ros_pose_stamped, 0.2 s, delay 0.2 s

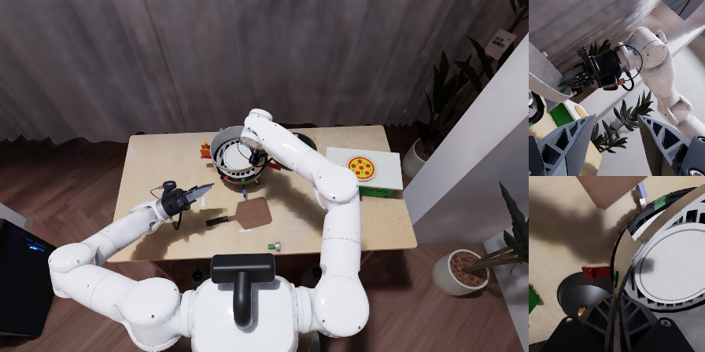R 587 -49 200, 24 -9 -97, 37 93 0, 3. L 418 140 249, 30 -91 29, -64 4 77, 44. Camera -100 -43 1224, 50 -1 -87, -3 -100 -1
right_pose: {position: {x: 0.5866, y: -0.0491, z: 0.2002}, orientation: {x: 0.185, y: 0.974, z: -0.024, w: 0.128}}
right_gripper: {position: 0.0034}
left_pose: {position: {x: 0.4180, y: 0.1399, z: 0.2489}, orientation: {x: 0.587, y: -0.095, z: 0.369, w: 0.714}}
left_gripper: {position: 0.0436}

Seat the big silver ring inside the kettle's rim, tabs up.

right_pose: {position: {x: 0.5875, y: -0.0529, z: 0.2002}, orientation: {x: 0.228, y: 0.963, z: -0.015, w: 0.142}}
right_gripper: {position: 0.0000}
left_gripper: {position: 0.0440}
